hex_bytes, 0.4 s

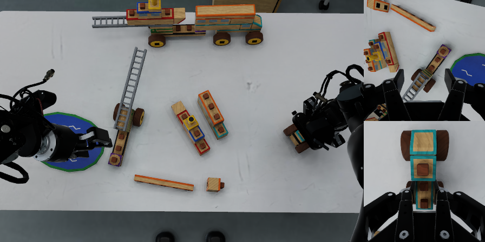R 348 936 233, 5 100 7, 51 3 -86, 31. L -193 820 155, 42 90 9, -87 43 -26, 66. Camera 1005, 0 97 26, 100 0 0

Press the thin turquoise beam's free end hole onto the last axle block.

8117E480D8038017FDFFF8008008008008008003E0
